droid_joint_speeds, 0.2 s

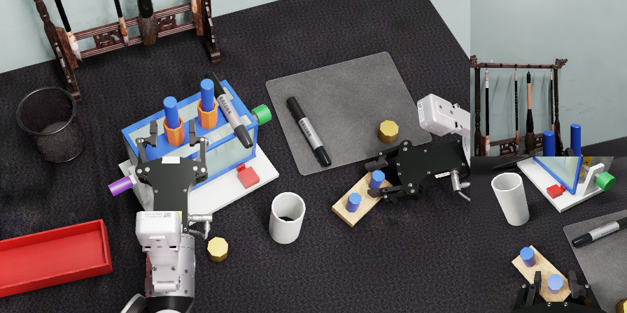R joints 25 54 -38 -67 30 -6 63, 436 -266 36, 25 78 -57, 95 -31 -1, 36. L joints -11 22 49 -94 -17 -13 34, 517 22 185, 95 -27 16, -27 -96 -1, 42. Camera 119 59 840, 46 -14 -88, -29 -96 0

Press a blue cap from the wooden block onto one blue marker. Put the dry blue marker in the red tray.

[0.01, 0.01, -0.03, 0.00, 0.02, -0.01, -0.01, 0.47, -0.22, -0.15, -0.03, 0.22, -0.09, 0.05, -0.10, 0.39]
